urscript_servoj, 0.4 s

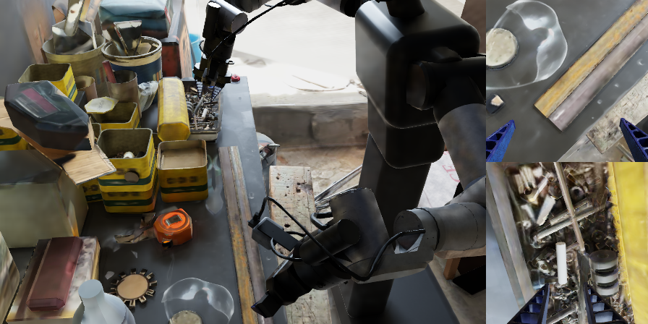R joints -92 -72 86 -88 -91 65 -129, 491 -297 95, 25 4 -97, 95 -20 24, 35. L joints -4 69 21 -81 94 82 145, 378 465 100, 42 -40 -82, -68 -74 2, 103. Camera 471 980 784, -6 -80 -60, -100 8 0
servoj([-1.6032, -1.2638, 1.5022, -1.5392, -1.5819, 1.1274, -2.2442]) # right
rq_move(169) # right
servoj([-0.0764, 1.2095, 0.3731, -1.4220, 1.6445, 1.4370, 2.5296]) # left
rq_move(2) # left

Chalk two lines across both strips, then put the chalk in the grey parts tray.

servoj([-1.6871, -1.4191, 1.4667, -1.7538, -1.6143, 1.2206, -2.1667]) # right
rq_move(70) # right
rq_move(0) # left
